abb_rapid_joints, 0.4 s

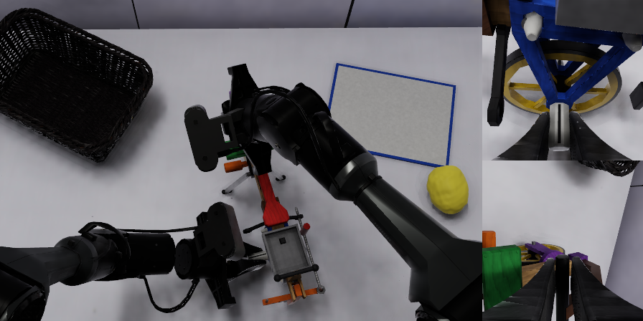R joints 42 117 -103 -3 47 -70, 416 31 193, 45 35 -82, 80 25 54, 11. L joints -27 110 -37 68 -45 -28, 254 -4 49, 16 -81 -57, -96 -26 10, 13. Camera 28 14 931, 40 0 -92, 1 -100 0
T_ROB_R: MoveAbsJ [41.7,116.7,-103.2,-3.2,46.8,-70.3], vmax, fine, tool0;
T_ROB_R: g_MoveTo 10.7;
T_ROB_L: MoveAbsJ [-27.2,110.5,-37.4,68.1,-45.2,-27.9], vmax, fine, tool0;
T_ROB_L: g_MoveTo 13.5;

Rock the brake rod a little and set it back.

T_ROB_R: MoveAbsJ [41.6,116.9,-103.7,-3.1,47.1,-70.4], vmax, fine, tool0;
T_ROB_R: g_MoveTo 23.6;
T_ROB_L: g_MoveTo 0.0;
